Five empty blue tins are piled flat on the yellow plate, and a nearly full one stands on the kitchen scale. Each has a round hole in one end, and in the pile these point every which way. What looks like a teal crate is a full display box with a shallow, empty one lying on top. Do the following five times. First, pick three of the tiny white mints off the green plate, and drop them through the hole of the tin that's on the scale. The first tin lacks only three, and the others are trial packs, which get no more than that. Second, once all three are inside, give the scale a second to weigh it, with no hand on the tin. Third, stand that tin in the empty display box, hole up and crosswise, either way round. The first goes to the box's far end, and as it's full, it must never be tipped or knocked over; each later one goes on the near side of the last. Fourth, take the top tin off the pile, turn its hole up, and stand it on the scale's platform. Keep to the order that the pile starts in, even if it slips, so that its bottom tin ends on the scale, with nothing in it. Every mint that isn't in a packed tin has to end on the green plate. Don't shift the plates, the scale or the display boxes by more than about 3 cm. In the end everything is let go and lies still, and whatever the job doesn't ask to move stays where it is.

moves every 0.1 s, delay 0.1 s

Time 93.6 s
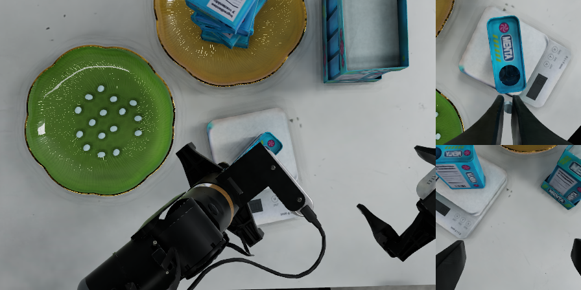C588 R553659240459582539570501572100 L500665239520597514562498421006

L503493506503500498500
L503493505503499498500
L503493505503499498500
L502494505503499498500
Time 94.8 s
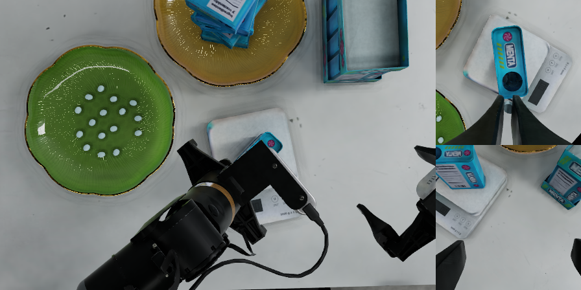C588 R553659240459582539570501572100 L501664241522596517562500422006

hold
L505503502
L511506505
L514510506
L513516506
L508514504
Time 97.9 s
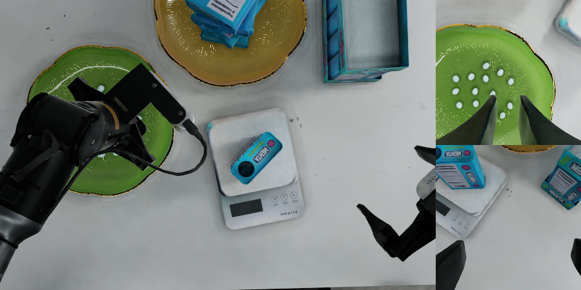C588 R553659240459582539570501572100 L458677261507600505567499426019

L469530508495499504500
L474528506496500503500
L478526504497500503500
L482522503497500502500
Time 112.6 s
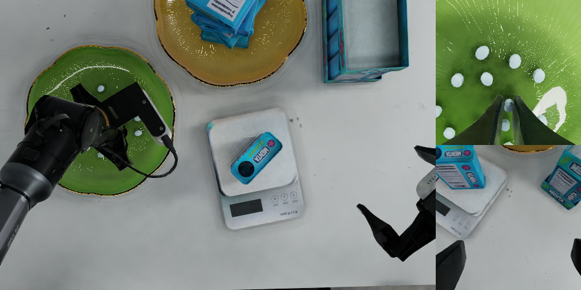C588 R553659240459582539570501572100 L453696257503600500553499415008

L540443489504496493500
L544442486504496492500
L546444485505496492500
L547445484505496492500
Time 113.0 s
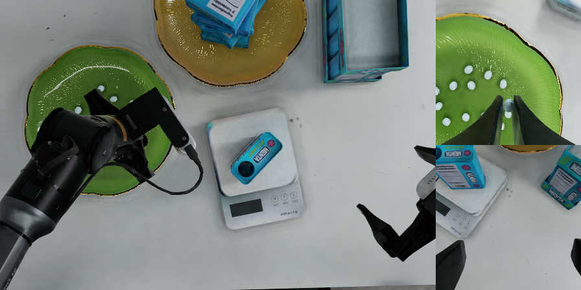C588 R553659240459582539570501572100 L468680254511599506555500416008

L548447483504496492500
L549449482504495492500
L545458483504496492500
L541465485504496493500
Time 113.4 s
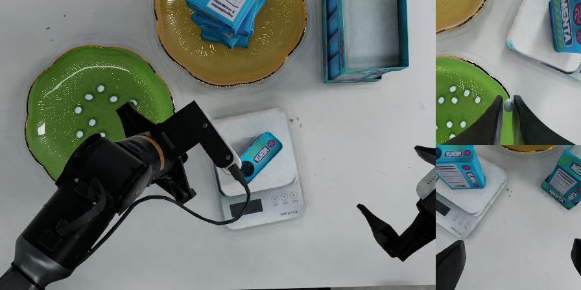C588 R553659240459582539570501572100 L483668249517598511557499418008

L537470487504496494500
L536479489504496495500
L532489490503497496500
L528497492502497497500
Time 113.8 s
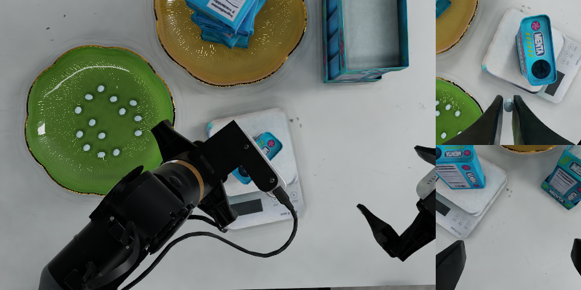C588 R553659240459582539570501572100 L496662244522596515559498420008

L524499495503498497500
L519497498503498497500
L514498501503498497500
L511500502502499498500
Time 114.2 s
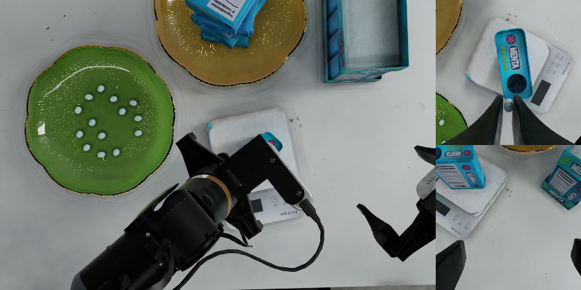C588 R553659240459582539570501572100 L501664242524596516560498420008

L509502503502499498500
L507503502
L506503501
L505504500
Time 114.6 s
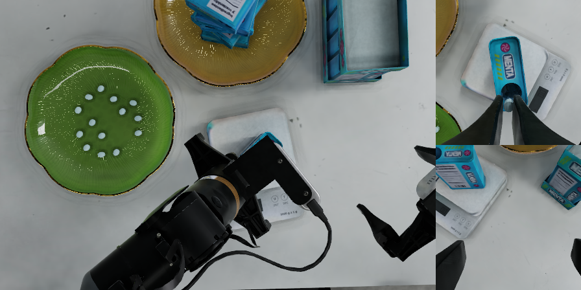C588 R553659240459582539570501572100 L504666242525595517560498420008

L505505500
L504503501
L503500502
L502498502
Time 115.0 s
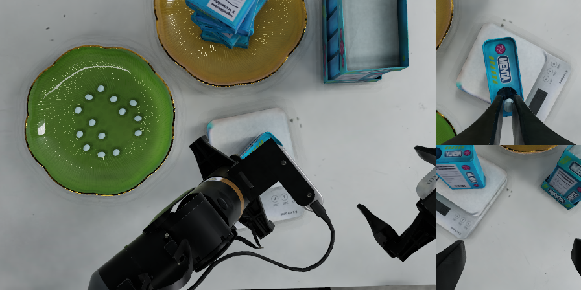C588 R553659240459582539570501572100 L505668242525595517561498420008

L501497502
L501497502
L501497502
L501497502
L501497501
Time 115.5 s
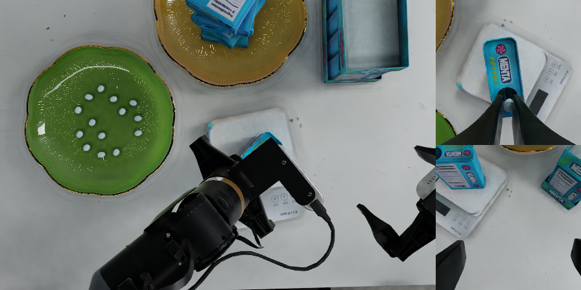C588 R553659240459582539570501572100 L505668242524595517561499421008

L501497501
L501497501
L501497501
L501498501
hold
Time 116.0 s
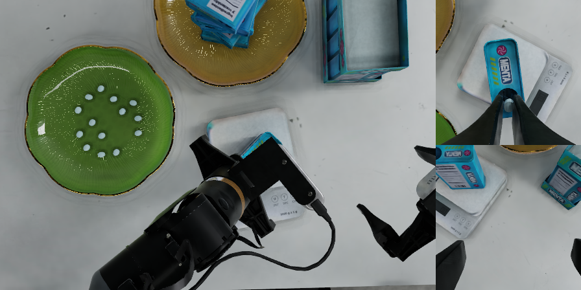C588 R553659240459582539570501572100 L505667242525595518561499421008

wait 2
L501500501
L502500502
L501500501500500500512
L500501500500500500512
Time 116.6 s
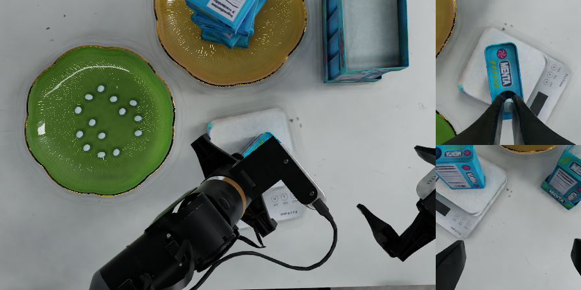C588 R553659240459582539570501572100 L506667243525595518561499421012

L500502500500500501507
L500502500
hold
hold
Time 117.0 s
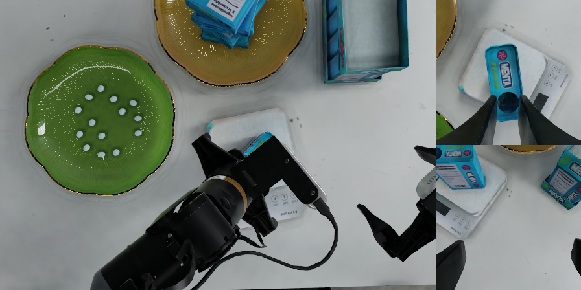C588 R553659240459582539570501572100 L506667243525595519561499421019

L491494508500499500500
L483487517500499499500
R491502501 L480483528501498498500
R482504501 L479481535501497497500
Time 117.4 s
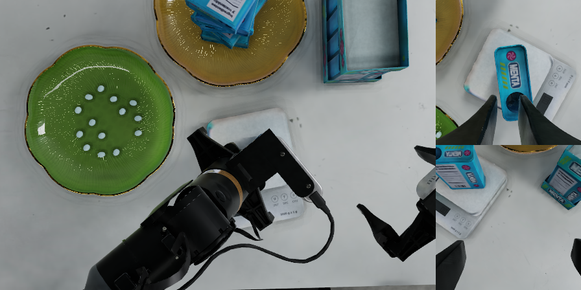C588 R552659240458582539569501572100 L502665248525595519562500422019

R476506502 L482481537502497496500
R483506502 L487487526501498497500
R478507503 L487492526501499497540
R469508503 L486494530501498498540
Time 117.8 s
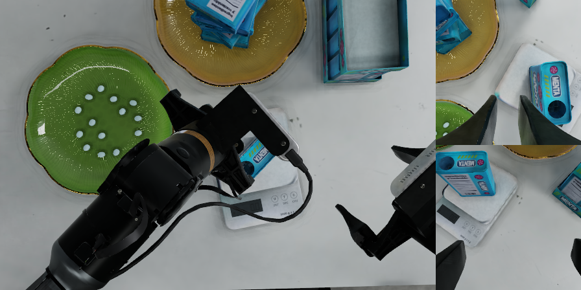C588 R543661240458582538569502573100 L497659260529593524565500424043

R462510504 L485492535501498497540
R472509504 L487493528501498498540
R472510505 L485494527501498498533
R470509505 L485495527501498498516
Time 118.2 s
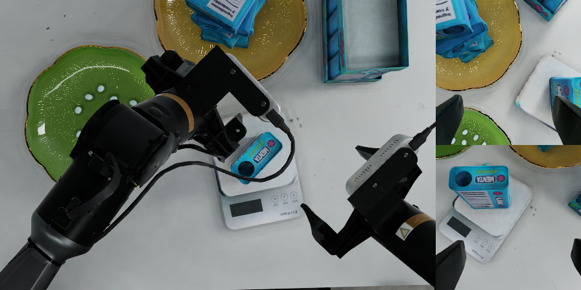C588 R531663240458583537569502572100 L492657271530591528567500426097

R469509505 L486495526502498497500
R474506506 L486495524502498497500
R480502506 L489496517
R483500507 L492496515
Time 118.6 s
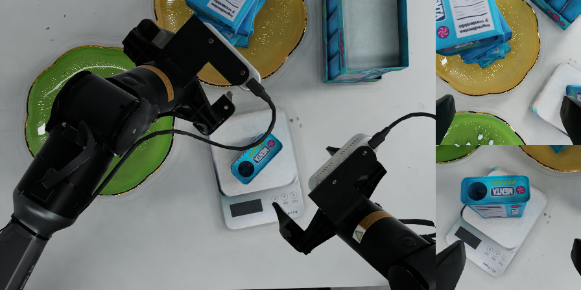C588 R524667240460584537570502571100 L488656278531590530569501428099

R485499506 L493496513501499498500
R486499506502500501500 L494497510
R488499506 L494498508501499499500
R489499505 L494498507
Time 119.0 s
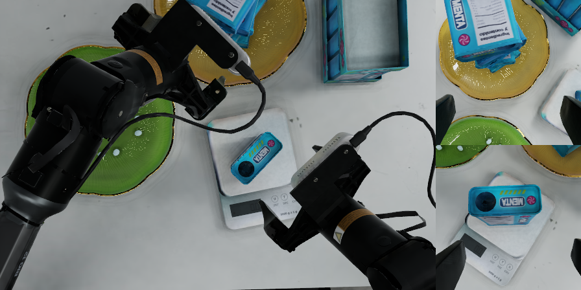C588 R520668240460584536570503571100 L486655281532589532570501429099

R489498505503499500500 L494498507
R489498505503499500500 L494498508501500498500
R490498505504500501500 L495498507
R493497505504500501500 L497499505
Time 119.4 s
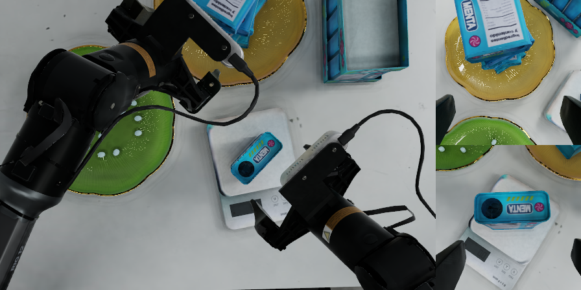C588 R517668240460584536570503571100 L484655283532589533570501429099

R495497505503500501500 L499499503
R497498504 L500499502
R497497503503499500500 L500498502
R497497503503499500500 L500498502
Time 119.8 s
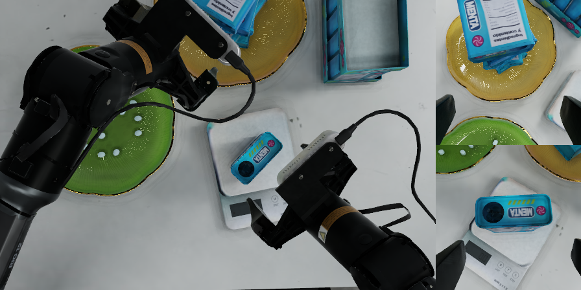C588 R517668241460584537571502571100 L484655284532589533570501429099

R497497503503499500500 L500498502
R498497503 L500499502
R498498502
R499499501
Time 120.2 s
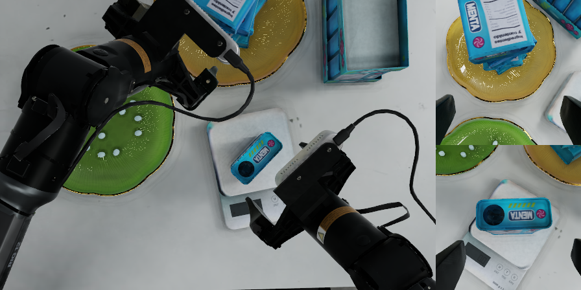C588 R516668241460583538570501571100 L484655284533588533570500429099

hold
hold
hold
R496503503502499503500
R492507506505499505500
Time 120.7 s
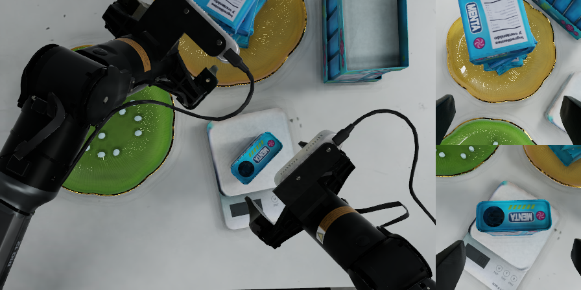C588 R516667242459582539570500572100 L484655284533588533570500429099

R488514509505498506500
R486521510504499505500
R488521509502499503500
R490519508
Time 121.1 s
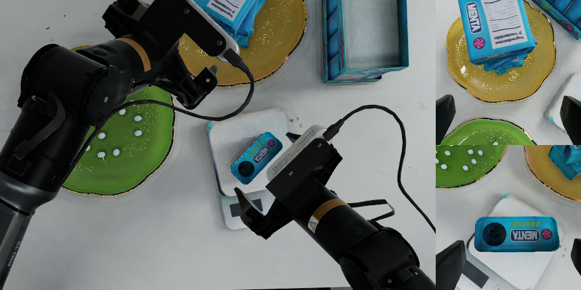C588 R511673246453577543568501573100 L484655284533588533570500429099

R493515505
R495514504
R498509501
R500506499
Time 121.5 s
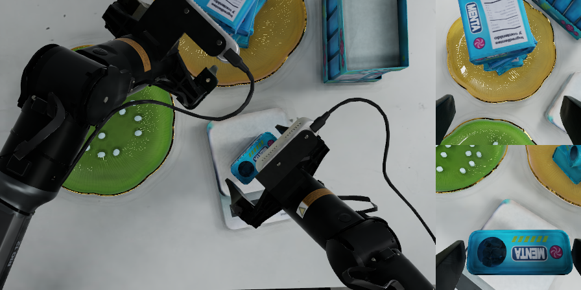C588 R509676248453577543568501573100 L484655284533588533570500429099

R501503498499500500474
R501503498499500500474
R501504497499501500487
R501504497499501500495
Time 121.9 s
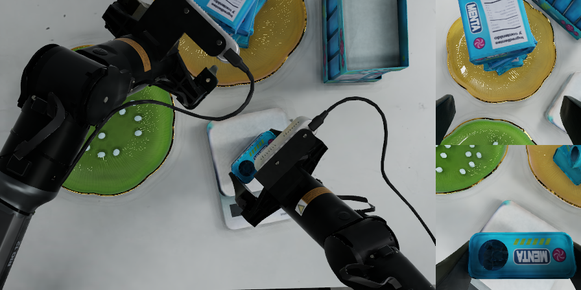C588 R508676248453577543568501573079 L484655284533588533570500429099

R502504498499501500495
R502503497499500499495
R502490498499500499505
R503476499
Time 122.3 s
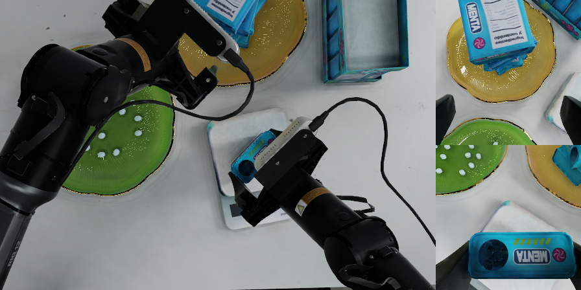C588 R509676248453577544569501573079 L484655284533588533570500429099

R508456505499503499500
R513437515501506500500
R524432529503513501500
R534435537503517501500
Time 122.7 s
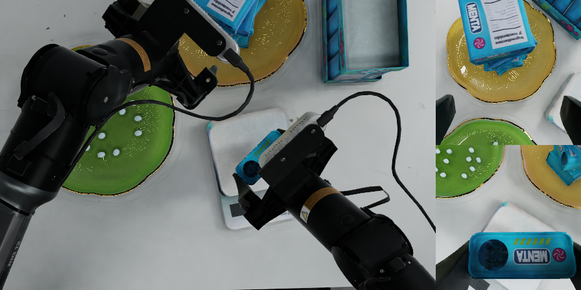C588 R513660252458579544574502567079 L484655284533588533570500429099

R536450537503518501500
R535462534503517500500
R532469532503516500500
R524477525502511500500
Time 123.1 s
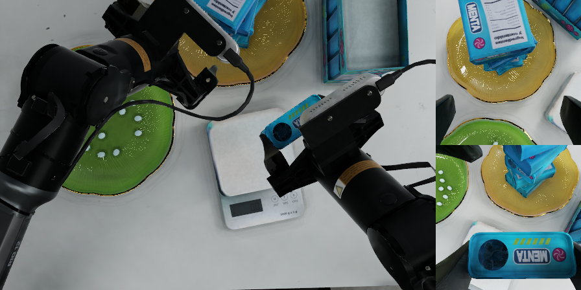C588 R522651262466579552584501554079 L484655284533588533570500429099

R524480526502512500500
R527481529502513500500
R531479534502515500500
R525481527503512500500
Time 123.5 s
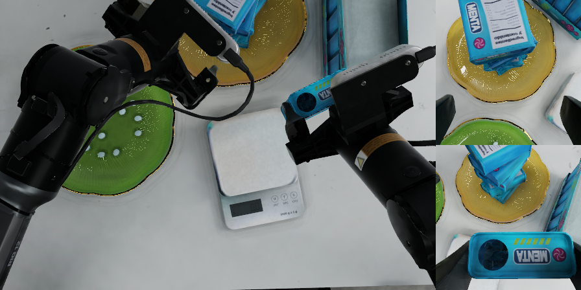C588 R530648270474579555591502541079 L484655284533588533570500429099

R526483528503512500500
R528484530503513500500
R532484535503515500500
R526484527503512499500
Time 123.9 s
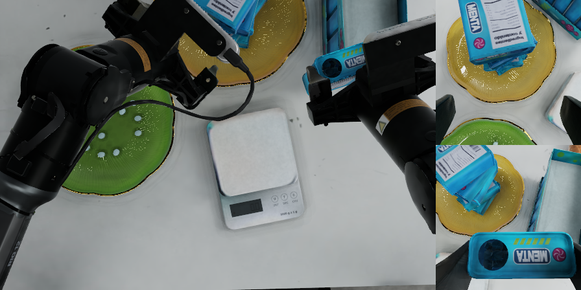C588 R538646281483579558596501526079 L484655284533588533570500429099

R526485528503512499500
R528486531503513499500
R532486536503515500500
R526486528503512500500
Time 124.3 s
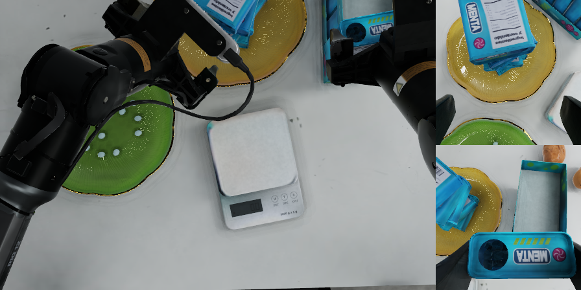C588 R545646290491580560599501513079 L484655284533588533570500429099

R519487527503508499500
R514488527503506499500
R512489528503505499500
R512489525503504499500
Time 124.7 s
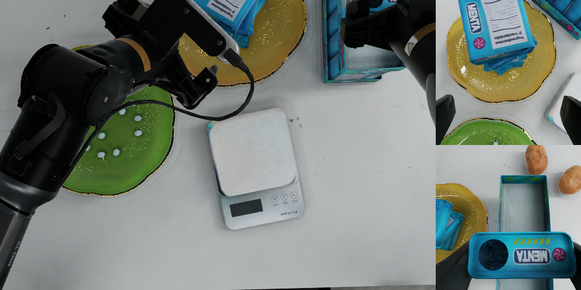C588 R548646299495580560600501507079 L484655284533588533570500429099

R510488517503503499500
R508487514503502499500
R506486513503502500500
R506486513503501499500
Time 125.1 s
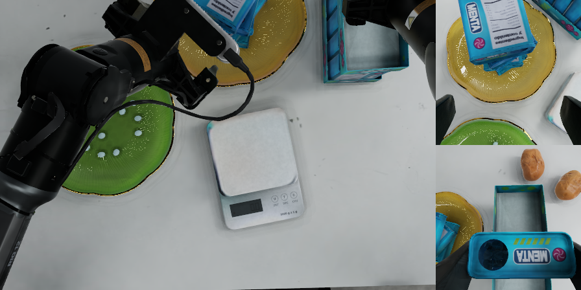C588 R549647303496580560600500506079 L484655284533588533570500429099

R506487512503501500500
R506487511504501500500
R505487511504501500500
R504487511503501500500
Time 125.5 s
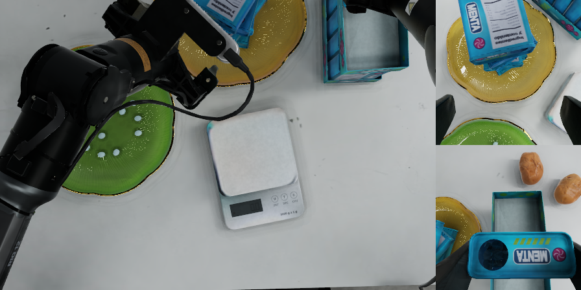C588 R549648306497580560600500505079 L484655284533588533570500429099

R504486508504500500500
R504485505503500500500
R504485503503500500500
R504485503503501500500
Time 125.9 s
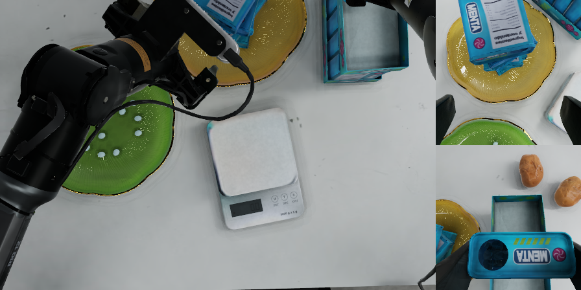C588 R549648307497580560600500505079 L484655284533588533570500429099

R504486502504501500500
R504486502504501500500
R503487502503501500500
R503488502503500500500
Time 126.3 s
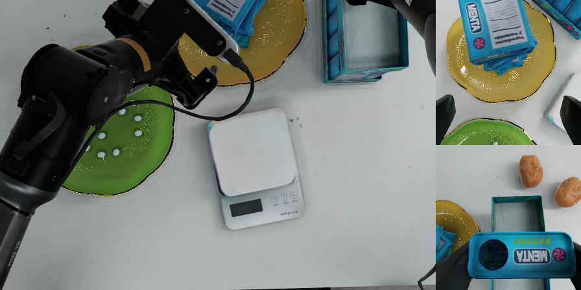C588 R549647308497580560600500504079 L484655284533588533570500429099

R502491501
R501496499
R500498499
hold
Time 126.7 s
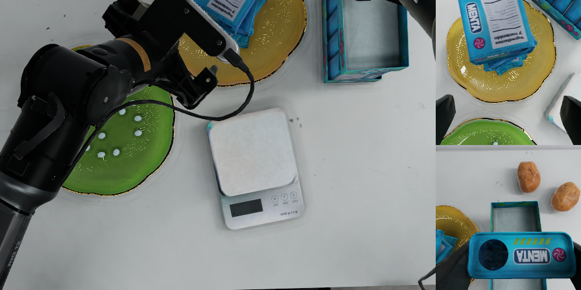C588 R550644308497578562600501504079 L484655284533588533570500429099

hold
hold
hold
R500503511
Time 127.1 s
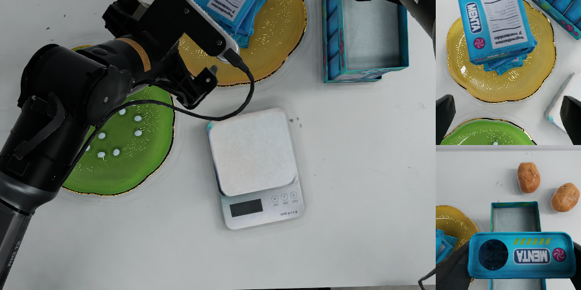C588 R550644308497578562600500505079 L484655284533588533570500429099

R500506523501499499500
R500508530
R501512528
R501512524499500499500
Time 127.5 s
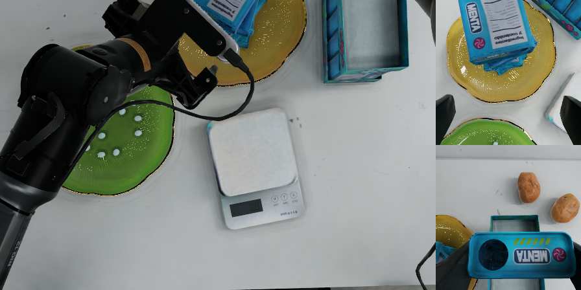C588 R550645317497577564600499506079 L484655284533588533570500429099

R500509516
R500508513
R500507511
R500506511
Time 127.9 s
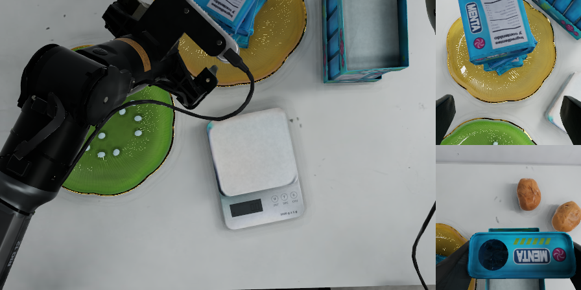C588 R550646322498577564600498506079 L484655284533588533570500429099

R500507510
R500507509499499500500
R500507509
R500507509
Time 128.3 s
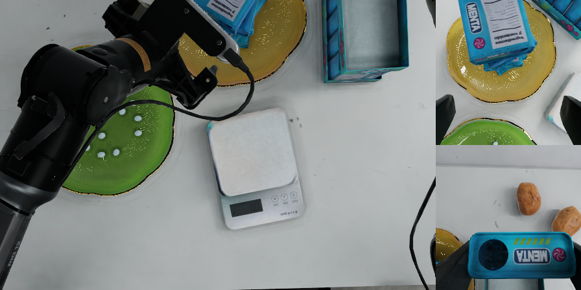C588 R550646324498576564600497507079 L484655284533588533570500429099

R499506506
R500506503
R500505501
R499505501
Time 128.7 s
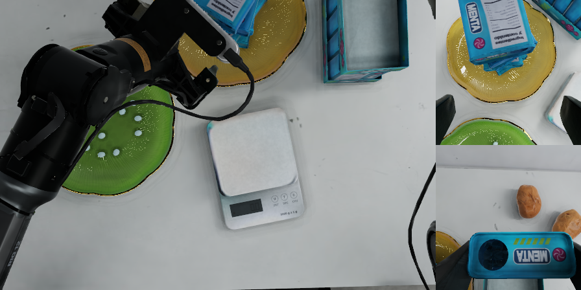C588 R550647326498577564600497507079 L484655284533588533570500429099

R499505501
R499506501
R499505501
R500503500
